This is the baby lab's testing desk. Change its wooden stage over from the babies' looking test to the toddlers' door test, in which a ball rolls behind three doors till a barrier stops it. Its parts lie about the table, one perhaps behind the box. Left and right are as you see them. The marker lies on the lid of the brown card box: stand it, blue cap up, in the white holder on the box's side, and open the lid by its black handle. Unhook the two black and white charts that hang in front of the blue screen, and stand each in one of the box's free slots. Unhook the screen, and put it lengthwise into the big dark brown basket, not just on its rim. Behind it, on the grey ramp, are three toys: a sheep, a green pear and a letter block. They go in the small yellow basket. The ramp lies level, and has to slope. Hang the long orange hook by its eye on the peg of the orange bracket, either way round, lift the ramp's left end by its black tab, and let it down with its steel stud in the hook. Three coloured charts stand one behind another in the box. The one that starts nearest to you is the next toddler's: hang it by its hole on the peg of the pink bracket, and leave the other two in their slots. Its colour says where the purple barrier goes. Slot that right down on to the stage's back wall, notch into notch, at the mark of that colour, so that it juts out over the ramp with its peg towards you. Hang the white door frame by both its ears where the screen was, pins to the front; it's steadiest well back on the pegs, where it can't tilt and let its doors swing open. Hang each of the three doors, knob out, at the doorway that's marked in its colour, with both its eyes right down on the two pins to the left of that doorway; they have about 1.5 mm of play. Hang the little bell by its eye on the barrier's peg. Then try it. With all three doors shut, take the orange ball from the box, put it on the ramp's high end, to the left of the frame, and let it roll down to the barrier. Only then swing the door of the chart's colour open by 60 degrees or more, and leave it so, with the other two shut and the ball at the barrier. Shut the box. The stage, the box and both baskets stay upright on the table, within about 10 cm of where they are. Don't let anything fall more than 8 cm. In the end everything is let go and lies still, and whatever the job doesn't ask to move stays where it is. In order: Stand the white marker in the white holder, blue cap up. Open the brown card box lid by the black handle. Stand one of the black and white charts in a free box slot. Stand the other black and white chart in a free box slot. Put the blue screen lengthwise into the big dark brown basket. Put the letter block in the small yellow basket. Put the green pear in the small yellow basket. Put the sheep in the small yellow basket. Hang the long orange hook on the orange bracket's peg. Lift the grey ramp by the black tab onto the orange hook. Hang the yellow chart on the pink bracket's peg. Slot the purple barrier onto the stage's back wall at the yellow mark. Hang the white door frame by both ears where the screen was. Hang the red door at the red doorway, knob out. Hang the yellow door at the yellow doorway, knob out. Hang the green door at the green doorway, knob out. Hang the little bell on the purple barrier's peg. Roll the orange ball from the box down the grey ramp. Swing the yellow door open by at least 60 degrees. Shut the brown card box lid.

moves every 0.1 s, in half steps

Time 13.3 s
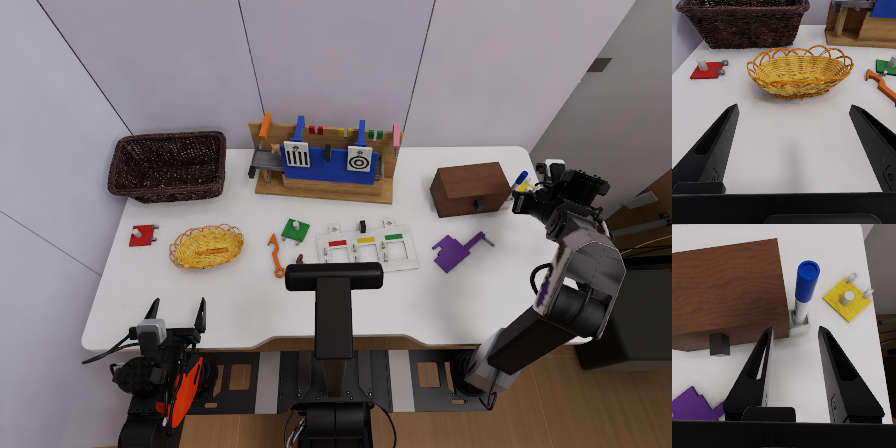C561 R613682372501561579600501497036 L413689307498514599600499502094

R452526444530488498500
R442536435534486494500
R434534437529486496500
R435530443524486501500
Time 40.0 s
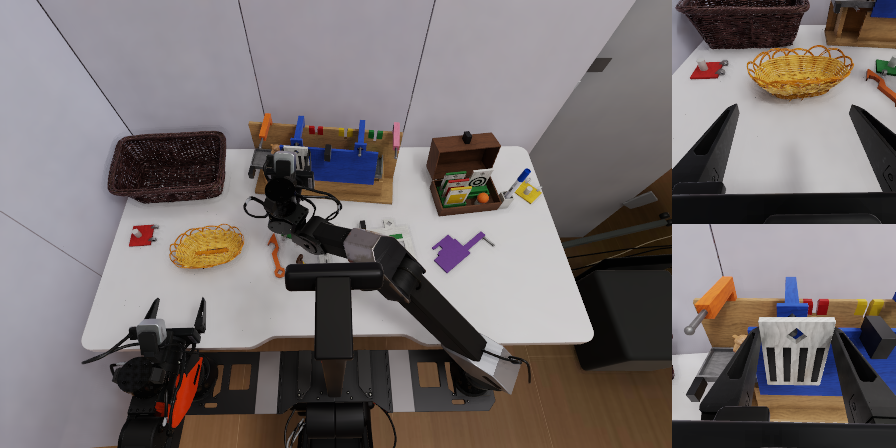C561 R475661386510500599599500490056 L413689307498514599600499502094

R492498445
R504492453501496502490
R517486463502494504490
R553474467502494506490
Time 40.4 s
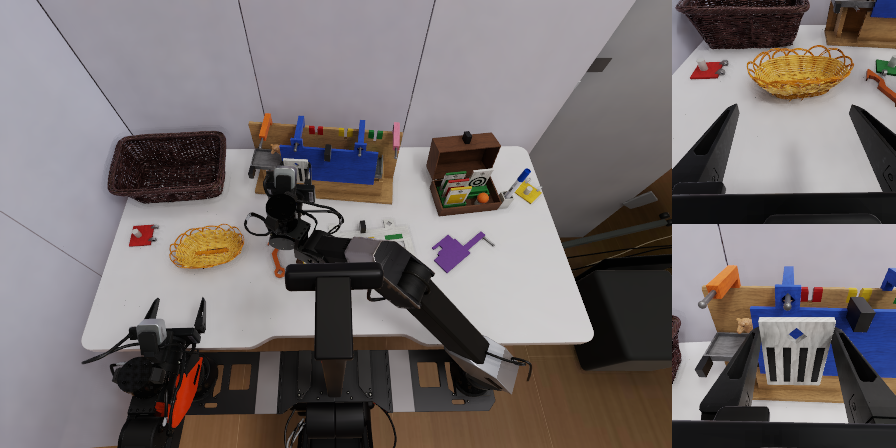C561 R476661378507500600600500493056 L413689307498514599600499502094

R580466464501492508490
R611456460502490510490
R629444456505488513490
R641446460506488508490
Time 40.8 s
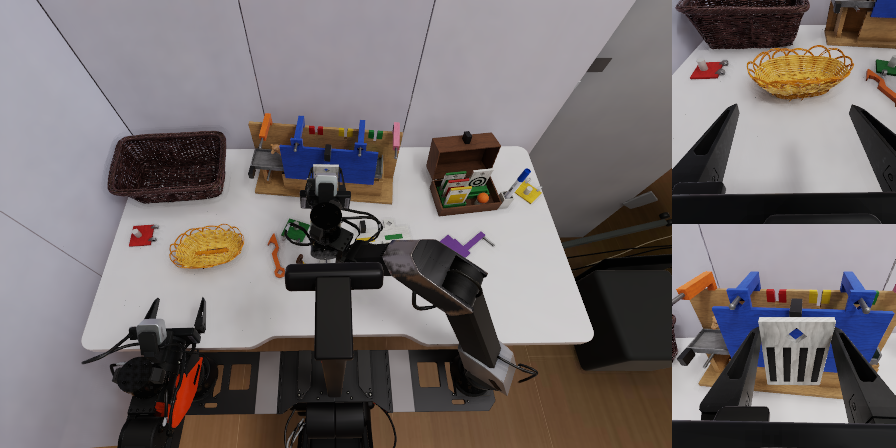C561 R495657371499500600600504501056 L413689307498514599600499502094

R644452465506488504490
R647468479504490500490
R648480490501492497490
R649490498498496494490
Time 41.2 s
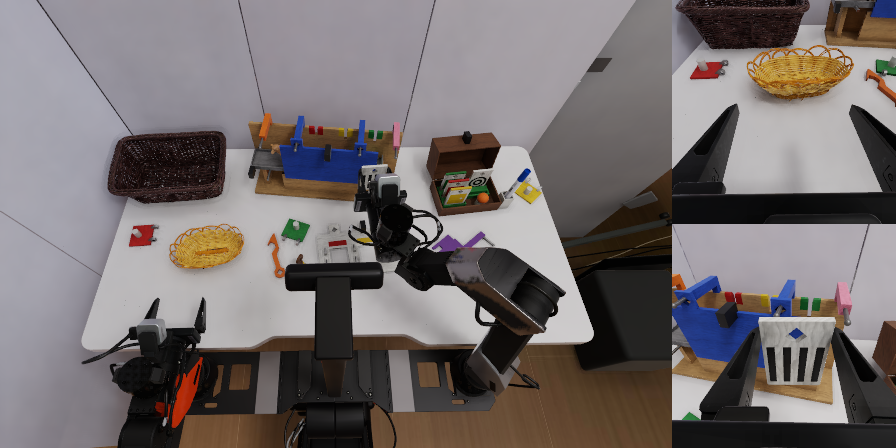C561 R522654368490500599599502510056 L413689307498514599600499502094

R648496500496500495490
R647492499499506498490
R646488497501510502490
R642476492506514504490
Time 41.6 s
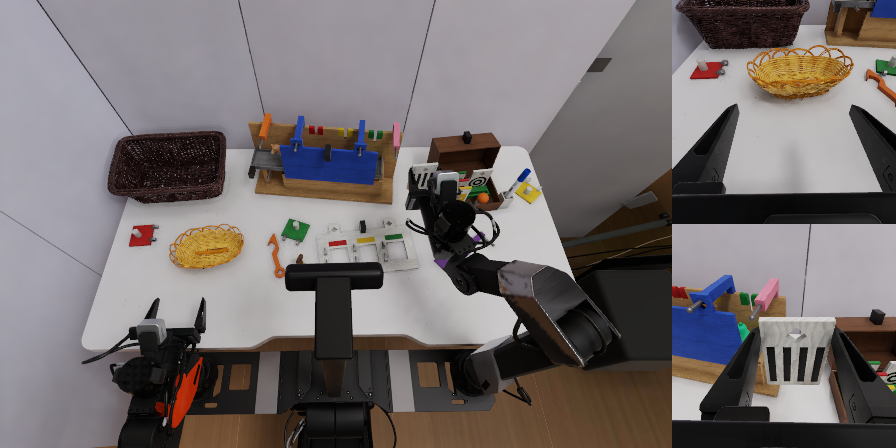C561 R550654369492502600600500508056 L413689307498514599600499502094

R643468489510516504490
R631460492516516502490
R625458497518516501490
R602472509514512498490
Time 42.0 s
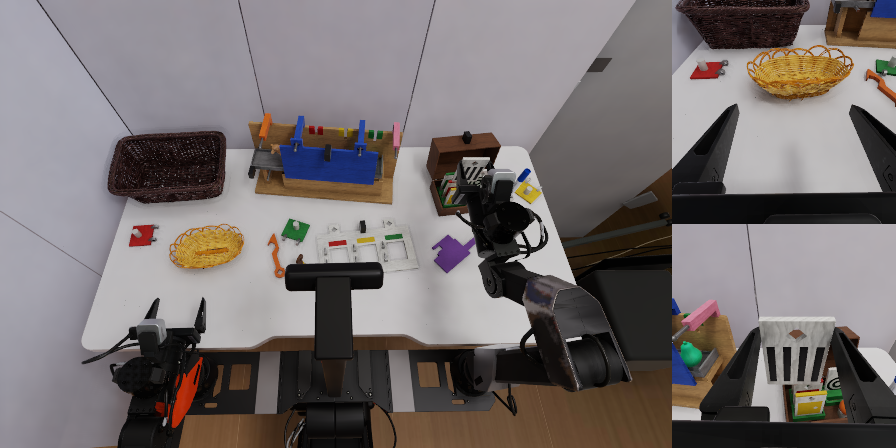C561 R574648369501492600600501499056 L413689307498514599600499502094

R585486521509510496490
R568510537502504495490
R562528548497500493490
R558554560490496496490
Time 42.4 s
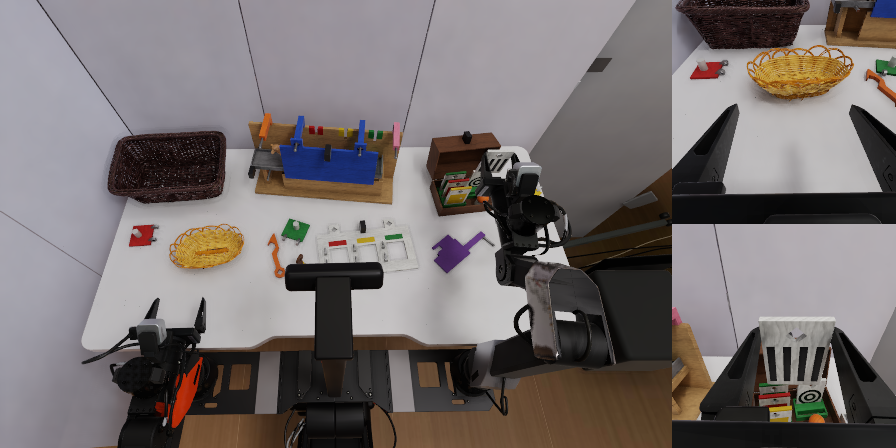C561 R587649375501490600600498499056 L413689307498514599600499502094

R555574568484494498490
R549604568478490500490
R541622567476488504490
R539632562472488505490
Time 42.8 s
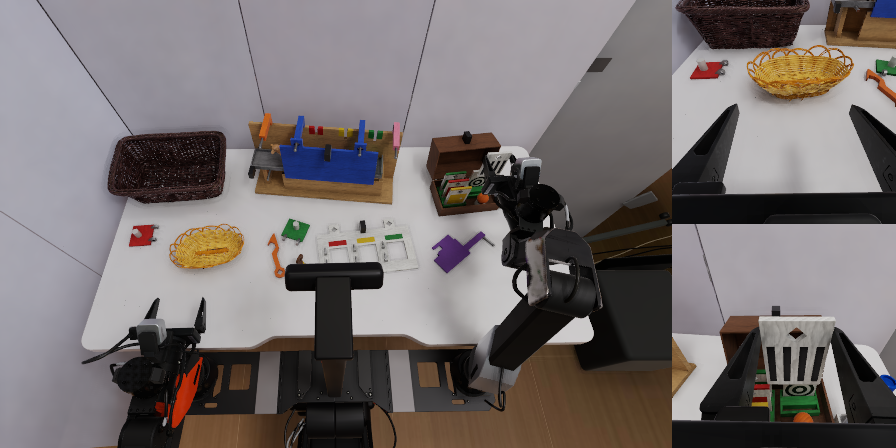C561 R595666386492503600600499508056 L413689307498514599600499502094

R535630557472488505490
R525612539480494504490
R515600524488496503490
R505574511494498502490
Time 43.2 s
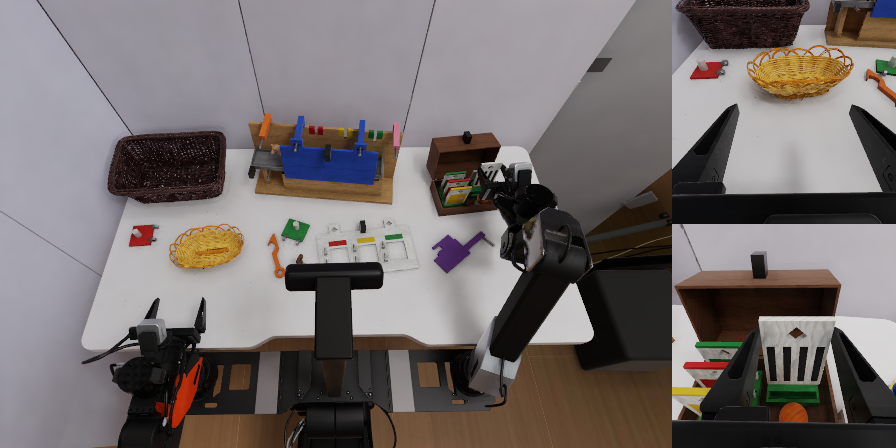C561 R599685393487512598599502513056 L413689307498514599600499502094

R502554504
R500528500
R501512502
hold
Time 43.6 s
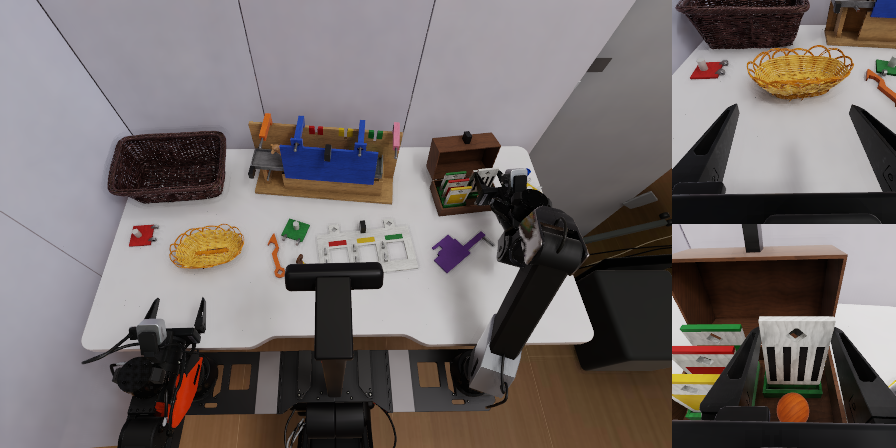C561 R599689393487514598599503513056 L413689307498514599600499502094

hold
hold
R497504499
R497508497501502497490
R497516499
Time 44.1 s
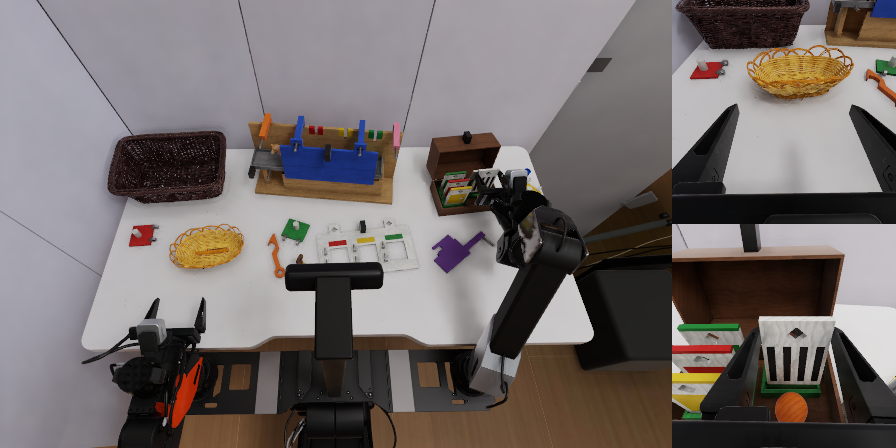C561 R599690393489513599599502511056 L413689307498514599600499502094

R496520500
R498526501
R498528501
R497522499
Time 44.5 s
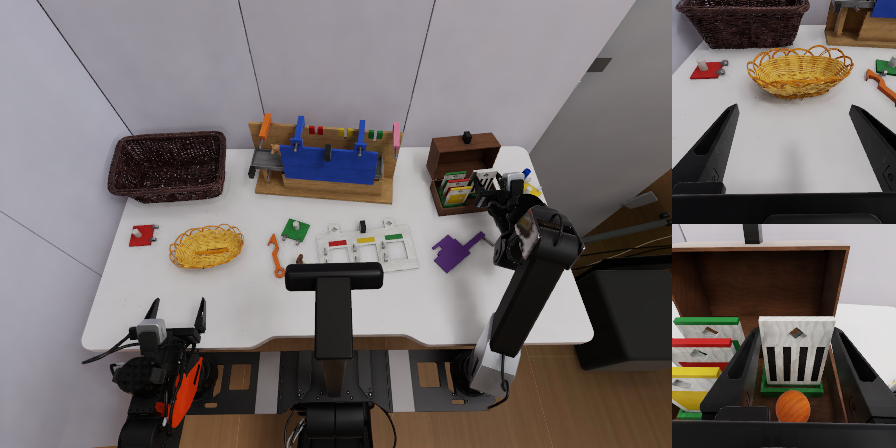C561 R599692393488511599599501512056 L413689307498514599600499502094

R499518498
R500520500494500500490
R500518500494500500490
R500518500494500500490
R500518500494500502490
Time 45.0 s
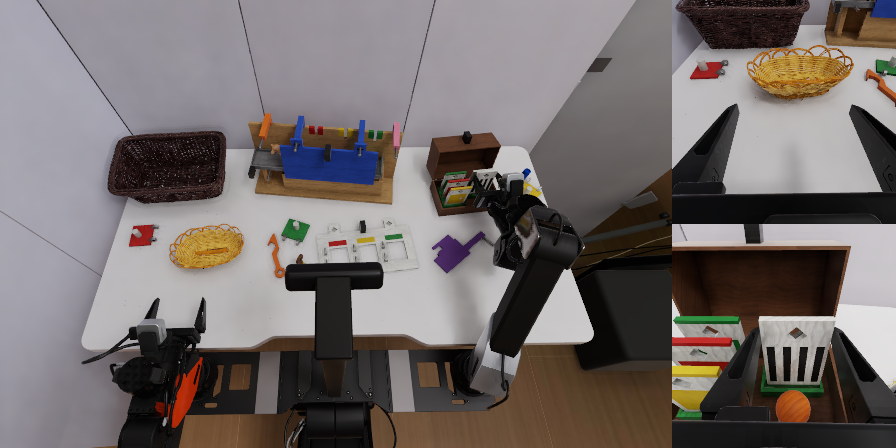C561 R599692393488511599599500512056 L413689307498514599600499502094

R500516500
R500516500
R500514500
R500514500
R499514498
R499514498
R499514498
R500514500
R500514500
R499514498
R501514497
R499514498
R500500500498500501490
R498488501500498500490
R498480501
R498470501504498500490
R498466501508498499490
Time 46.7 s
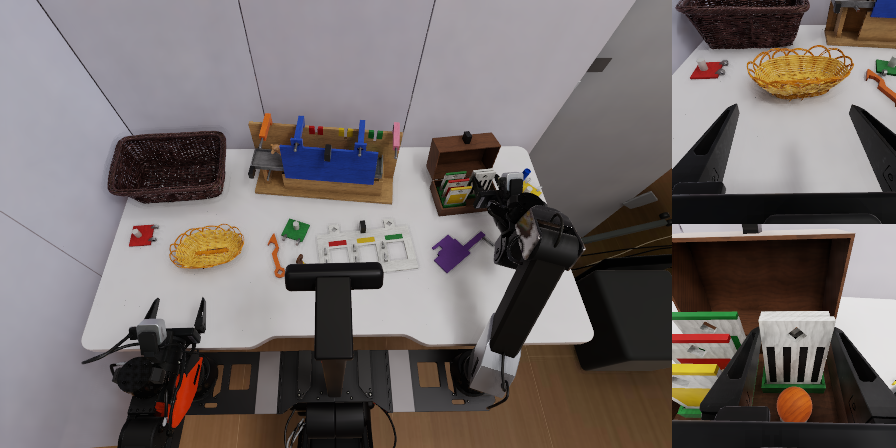C561 R599693393488514598599502512056 L413689307498514599600499502094

R498468501508498499490
R498470501508498499490
R497470499510498498490
R497470499510498498490
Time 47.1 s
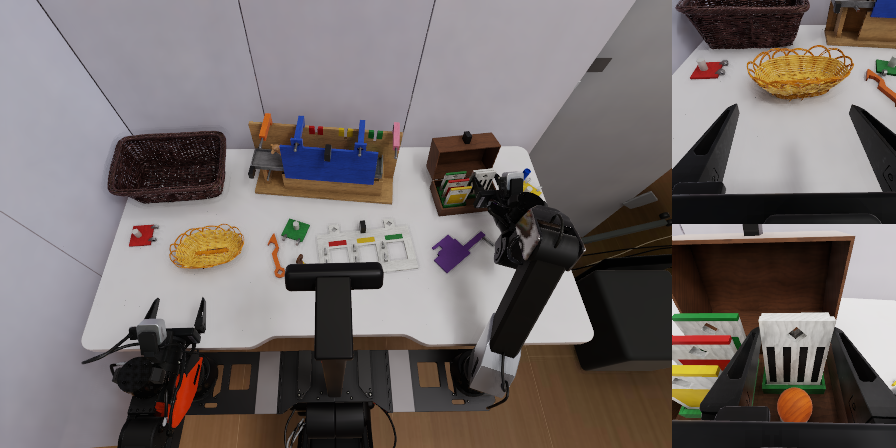C561 R598692393487514598599502513056 L413689307498514599600499502094

R498472501508498499490
R498480501
R500488500
R500492500
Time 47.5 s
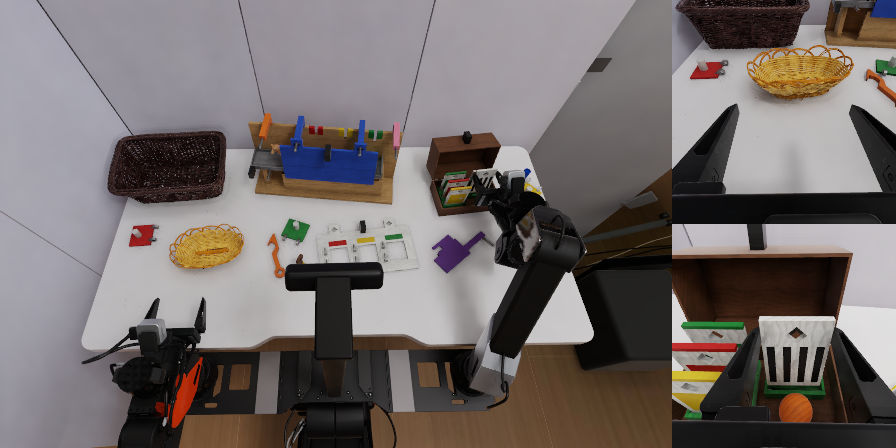C561 R598690393487512598599502513056 L413689307498514599600499502094

R500496500
hold
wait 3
R506504500497502499490
R510510498496504500490
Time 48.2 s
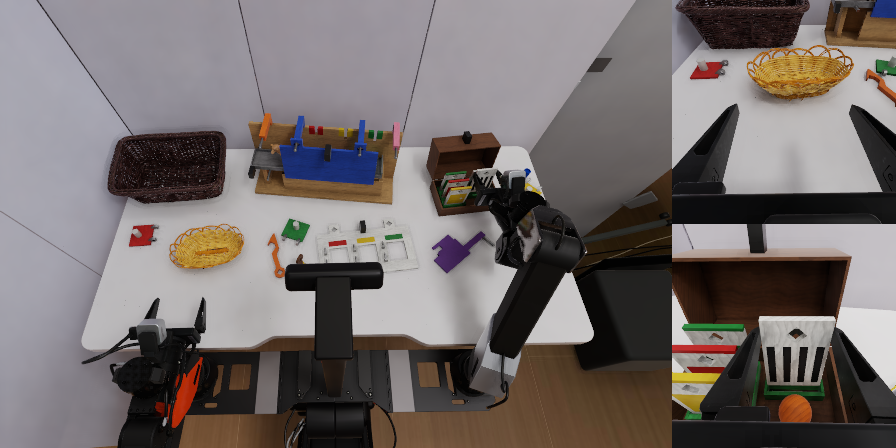C561 R598690393487511598599501513056 L413689307498514599600499502094

R507516497
R502522499
R500528500
R497534499
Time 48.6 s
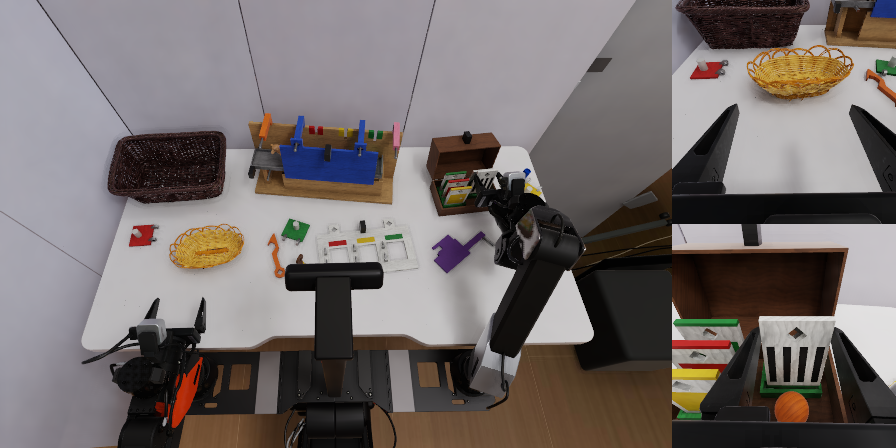C561 R599691393488511599599501512056 L413689307498514599600499502094

R497526499
R499522498
R501522497494502500490
R501522497494502500490
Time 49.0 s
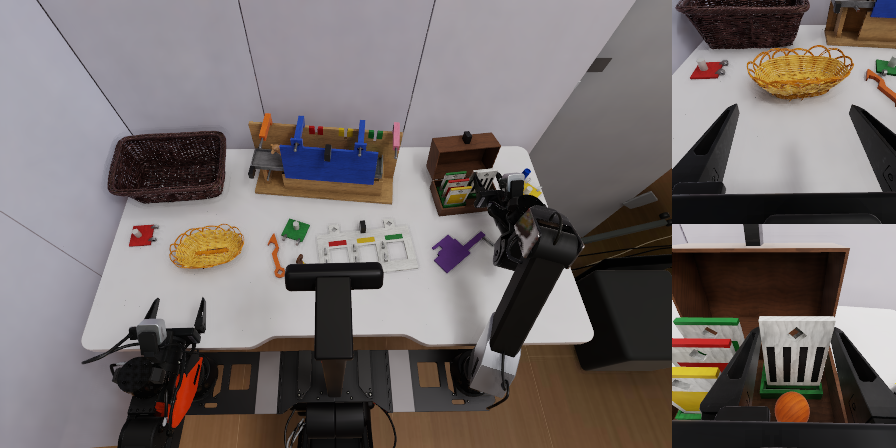C561 R599691393488509599599500512056 L413689307498514599600499502094

R501522497494502500490
R501522497494502500490
R501520497494500502490
R502520499494500502490
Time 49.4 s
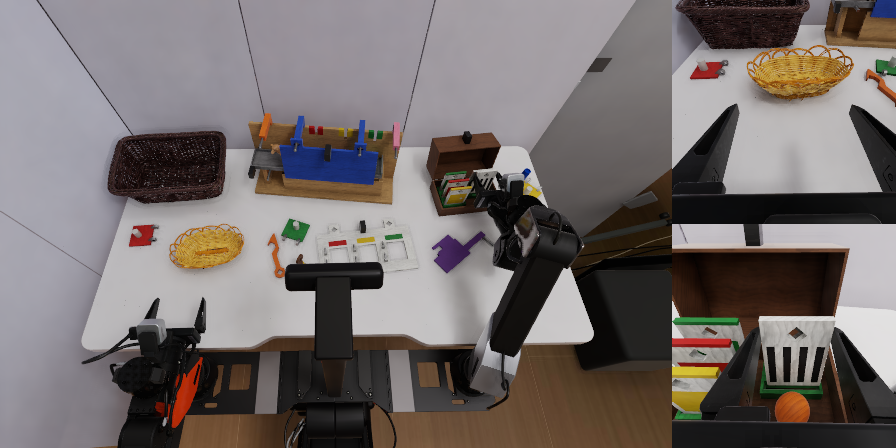C561 R599691393488509599599500512056 L413689307498514599600499502094

R499518498494500500490
R499518498494500500490
R499518498494500500490
R499518498494500502490
R501518497494500502490
R501518497494500502490
R499518498494500502490
R499518498494500502490
R499518498494500502490
R499504498496500502490
R500490500498500501490
R500482500500500500490
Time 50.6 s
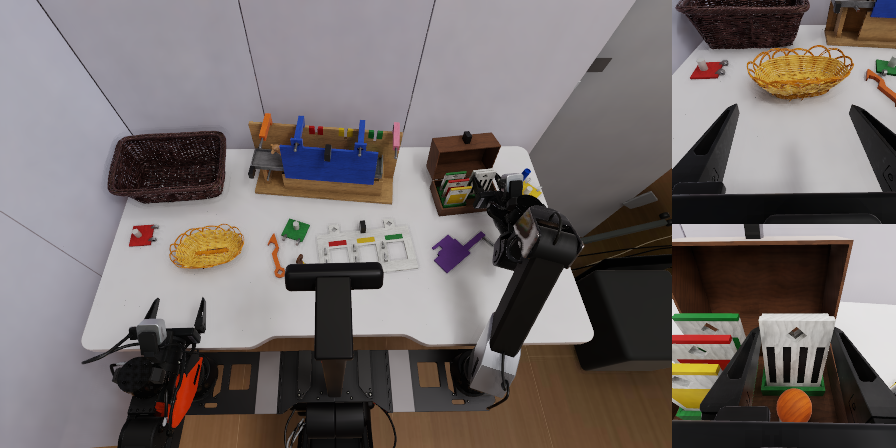C561 R599693393488512599599501512056 L413689307498514599600499502094

R500468500506498498490
R501462502510498498490
R501462502510500498490
R501468502510500498490
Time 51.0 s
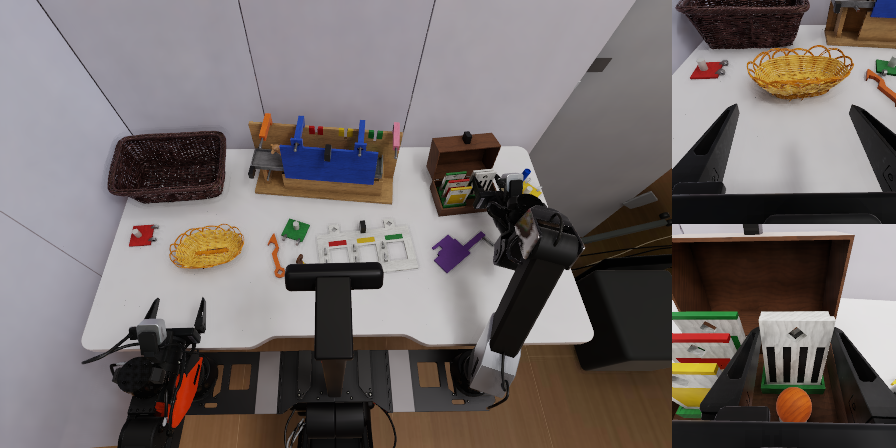C561 R599693393488513598599502512056 L413689307498514599600499502094

R498468501510498498490
R498470501508498499490
R501470502510498498490
R501476502508500499490
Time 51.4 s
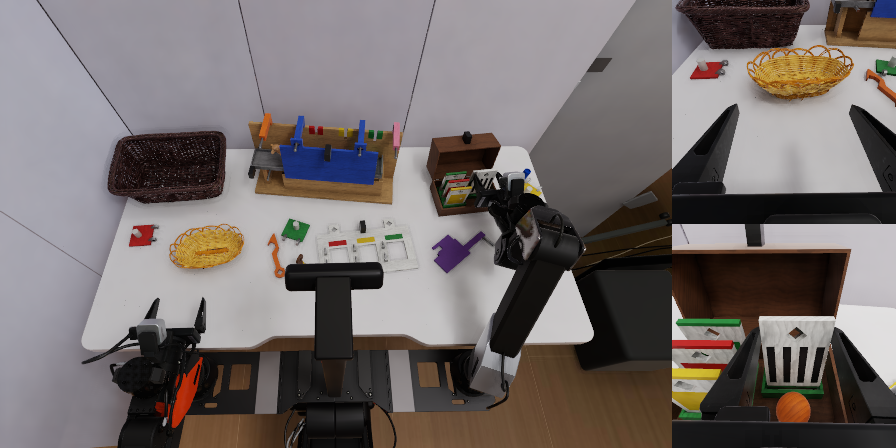C561 R599691393488511599599501512056 L413689307498514599600499502094

R500488500
R498494501
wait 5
R499506498496500502490
R497510497494500502490
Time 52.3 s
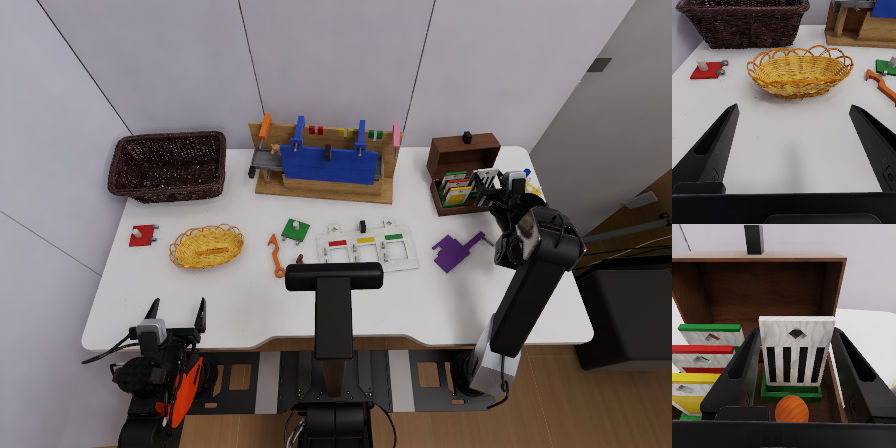C561 R599690393488510599599501512056 L413689307498514599600499502094

R497516497
R497522499
R497528499
R497536499
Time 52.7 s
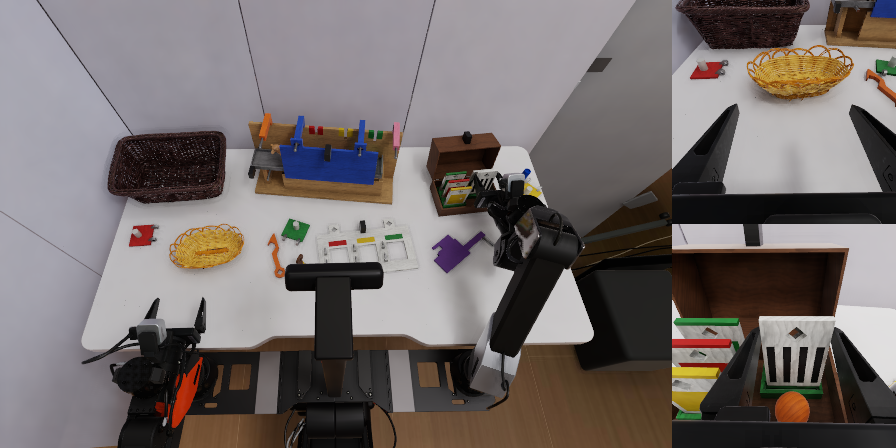C561 R599691393488509599599501512056 L413689307498514599600499502094

R497526499
R499522498
R499522498494500500490
R499520498494500500490
R499522498494500502490
R499520498494500500490
R499520498
